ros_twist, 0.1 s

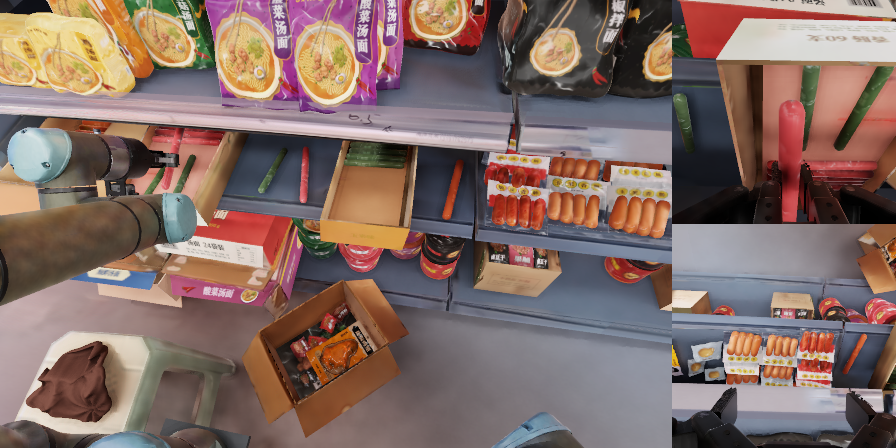R 379 -360 426, 49 1 -87, -3 100 0, 88. L 554 512 158, 65 2 -76, -3 100 0, 16. Camera 80 2 745, 51 17 -84, 18 -98 -9

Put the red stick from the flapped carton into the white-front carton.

right_twist: {linear: {x: 0.000, y: 0.000, z: 0.000}, angular: {x: 0.00, y: 0.00, z: 0.00}}
right_gripper: {position: 0.088}
left_twist: {linear: {x: -0.002, y: -0.031, z: 0.001}, angular: {x: 0.00, y: 0.00, z: -0.03}}
left_gripper: {position: 0.005}
